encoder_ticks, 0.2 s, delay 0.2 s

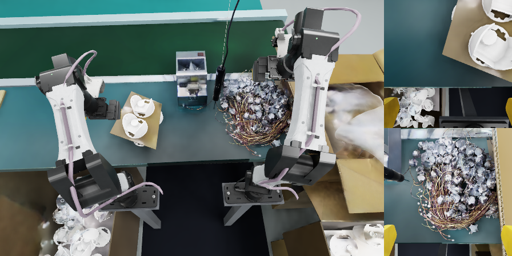R joints -14 77 98 -83 -6 -11, 279 -269 321, 48 0 -88, -2 -100 -1, 94. L joints 20 71 75 -81 5 20, 219 286 225, 23 0 -97, -1 -100 -1, 93. Camera -199 -1 865, 49 -1 -87, -4 -100 -1
1894,2929,3162,1104,1977,1924,94,2278,2859,2899,1125,2102,2277,93

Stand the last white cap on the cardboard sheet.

done
